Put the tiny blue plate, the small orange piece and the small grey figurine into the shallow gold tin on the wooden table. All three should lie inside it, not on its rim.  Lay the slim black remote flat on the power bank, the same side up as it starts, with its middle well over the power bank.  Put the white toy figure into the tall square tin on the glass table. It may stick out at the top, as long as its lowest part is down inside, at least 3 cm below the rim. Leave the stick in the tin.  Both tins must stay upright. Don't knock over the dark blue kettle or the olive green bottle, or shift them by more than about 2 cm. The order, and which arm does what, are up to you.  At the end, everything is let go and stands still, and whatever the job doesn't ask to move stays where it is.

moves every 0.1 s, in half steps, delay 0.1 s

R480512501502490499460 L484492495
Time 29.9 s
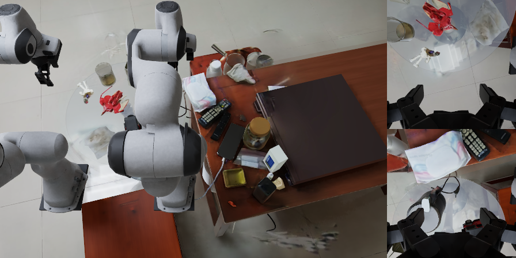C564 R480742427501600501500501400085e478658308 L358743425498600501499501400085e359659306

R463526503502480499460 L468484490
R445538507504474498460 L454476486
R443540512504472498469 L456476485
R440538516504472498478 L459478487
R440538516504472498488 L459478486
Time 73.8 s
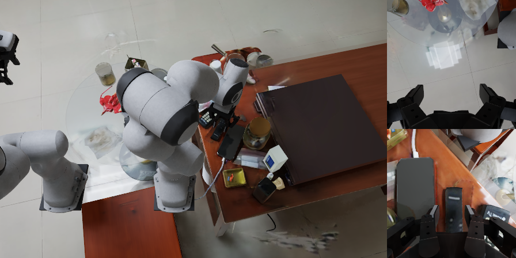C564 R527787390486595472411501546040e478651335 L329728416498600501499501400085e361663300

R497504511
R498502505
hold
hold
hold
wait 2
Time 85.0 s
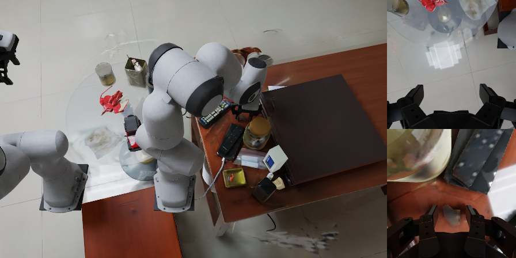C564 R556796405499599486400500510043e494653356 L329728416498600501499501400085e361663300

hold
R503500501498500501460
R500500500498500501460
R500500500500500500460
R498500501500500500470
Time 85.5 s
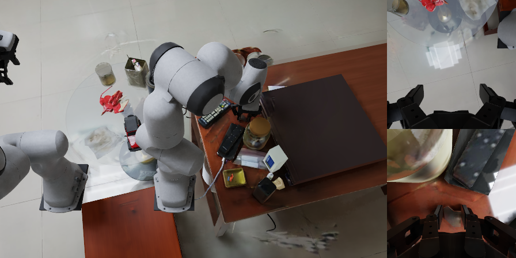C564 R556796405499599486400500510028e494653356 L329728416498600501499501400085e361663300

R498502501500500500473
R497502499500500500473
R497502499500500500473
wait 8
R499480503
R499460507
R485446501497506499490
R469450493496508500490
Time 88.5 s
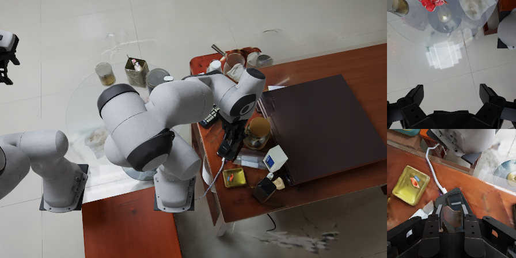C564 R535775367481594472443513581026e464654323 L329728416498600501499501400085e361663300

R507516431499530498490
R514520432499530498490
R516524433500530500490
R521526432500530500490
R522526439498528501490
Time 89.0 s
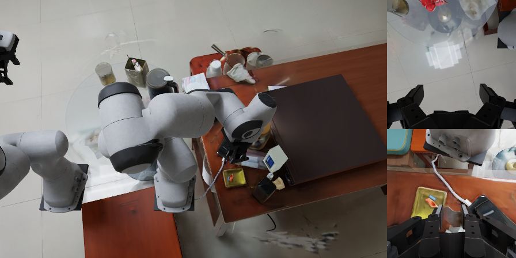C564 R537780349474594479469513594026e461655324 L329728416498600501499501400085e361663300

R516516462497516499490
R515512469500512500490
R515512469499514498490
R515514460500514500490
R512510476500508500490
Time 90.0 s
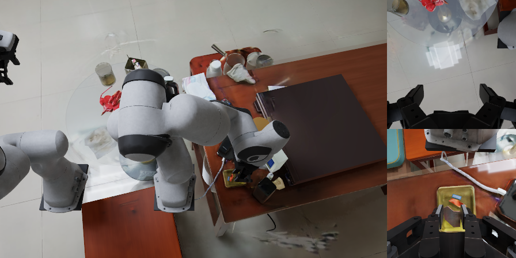C564 R542787335469594485490513599026e470652330 L329728416498600501499501400085e361663300

R503510501
R503514501
R502514499
R504508498499500498514
R502502499499500498508
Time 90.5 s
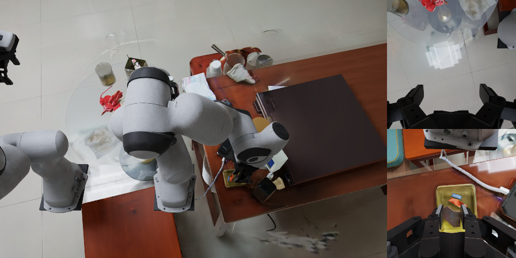C564 R542790335469594485490513599026e472651331 L329728416498600501499501400085e361663300

R504500498498500501508
hold
hold
hold
hold
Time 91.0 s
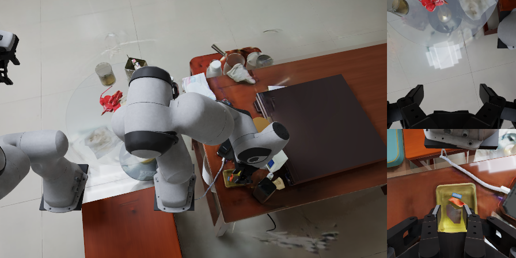C564 R542790335469594484490513599034e473651331 L329728416498600501499501400085e361663300

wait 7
R500478500
R500456500
R500432500
R496430500
R496440502
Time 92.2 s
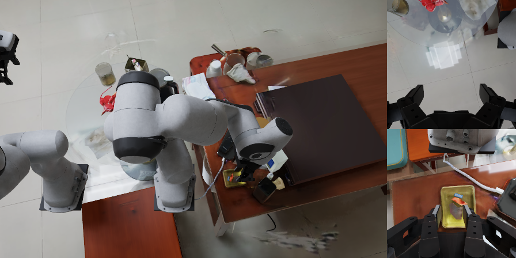C564 R543780335469594484490514599034e466653329 L329728416498600501499501400085e361663300

R496448502
R498472501
R498490501
R498504501
hold
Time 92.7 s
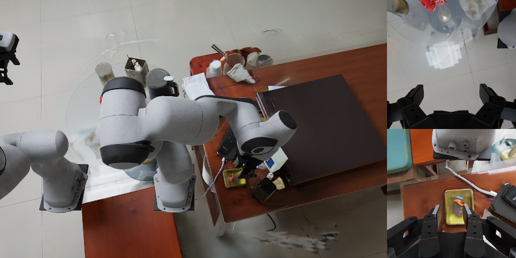C564 R542772335469594484490514599034e458655326 L329728416498600501499501400085e361663300

hold
hold
hold
hold
hold
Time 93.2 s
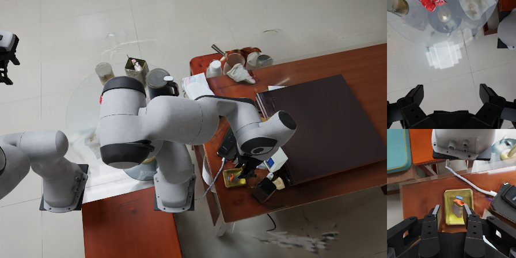C564 R542772335469594484490513599034e458655327 L329728416498600501499501400085e361663300

hold
hold
hold
hold
hold
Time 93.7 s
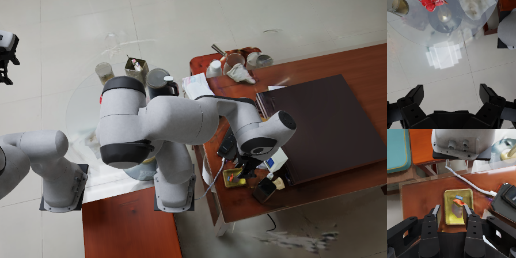C564 R542772335469594484490513599034e458655327 L329728416498600501499501400085e361663300

hold
hold
hold
hold
hold
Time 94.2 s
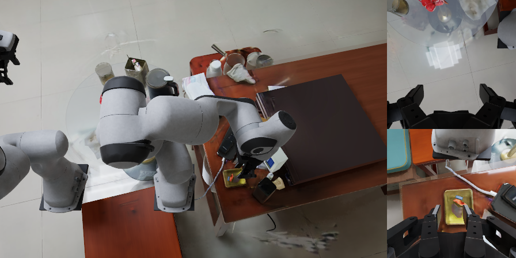C564 R542772335469594484490513599034e458655327 L329728416498600501499501400085e361663300

done
